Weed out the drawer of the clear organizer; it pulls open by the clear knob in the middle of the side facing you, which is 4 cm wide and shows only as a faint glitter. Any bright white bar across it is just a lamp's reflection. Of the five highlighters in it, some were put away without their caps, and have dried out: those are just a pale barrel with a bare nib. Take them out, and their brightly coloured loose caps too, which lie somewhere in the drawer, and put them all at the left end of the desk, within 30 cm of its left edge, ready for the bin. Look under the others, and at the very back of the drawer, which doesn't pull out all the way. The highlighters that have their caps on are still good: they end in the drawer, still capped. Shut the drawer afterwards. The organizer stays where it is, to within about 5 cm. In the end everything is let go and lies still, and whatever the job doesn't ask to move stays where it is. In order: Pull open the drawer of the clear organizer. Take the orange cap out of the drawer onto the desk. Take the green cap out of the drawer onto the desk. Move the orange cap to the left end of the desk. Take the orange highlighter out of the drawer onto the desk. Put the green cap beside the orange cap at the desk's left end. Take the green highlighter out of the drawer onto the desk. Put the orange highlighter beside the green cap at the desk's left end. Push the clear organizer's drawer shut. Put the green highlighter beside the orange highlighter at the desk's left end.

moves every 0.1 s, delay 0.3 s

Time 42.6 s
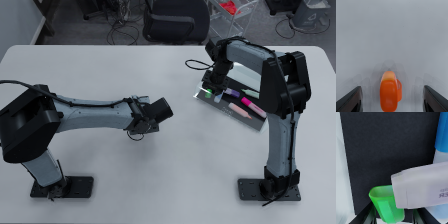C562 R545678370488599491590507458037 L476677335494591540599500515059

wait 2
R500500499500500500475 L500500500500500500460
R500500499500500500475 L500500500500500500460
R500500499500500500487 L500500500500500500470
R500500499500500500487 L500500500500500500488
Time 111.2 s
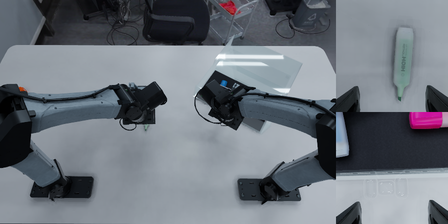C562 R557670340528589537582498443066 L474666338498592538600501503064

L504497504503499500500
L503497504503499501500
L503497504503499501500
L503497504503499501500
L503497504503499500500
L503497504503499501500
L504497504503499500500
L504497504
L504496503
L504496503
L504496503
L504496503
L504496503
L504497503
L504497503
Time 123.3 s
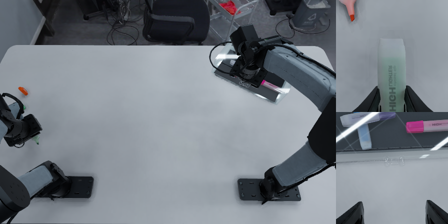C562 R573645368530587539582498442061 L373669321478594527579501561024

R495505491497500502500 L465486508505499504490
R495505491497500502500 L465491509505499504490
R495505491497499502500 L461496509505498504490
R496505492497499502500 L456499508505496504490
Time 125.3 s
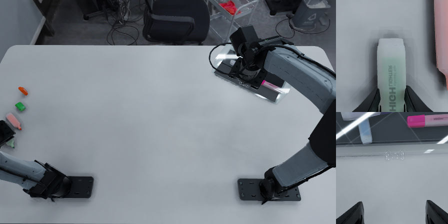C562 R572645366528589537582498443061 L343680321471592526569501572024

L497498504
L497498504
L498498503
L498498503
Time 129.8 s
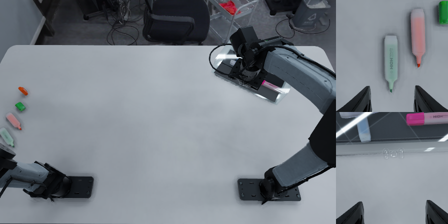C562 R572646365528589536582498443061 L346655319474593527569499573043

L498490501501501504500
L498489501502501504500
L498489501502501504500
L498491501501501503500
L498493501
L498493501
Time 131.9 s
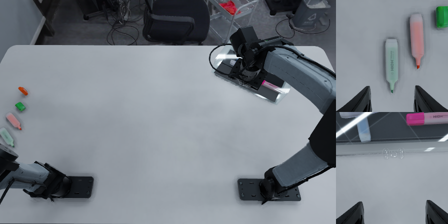C562 R572646365528589536582498443061 L345652319471592528569500572043

hold
hold
hold
hold
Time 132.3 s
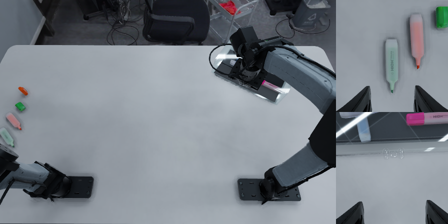C562 R572646365528589536582498443061 L345652319471591528569500572043

hold
hold
hold
hold
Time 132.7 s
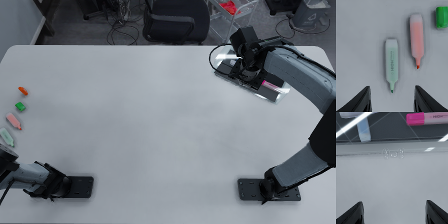C562 R572646365528589536582498443061 L345652319471591528569500572043

done
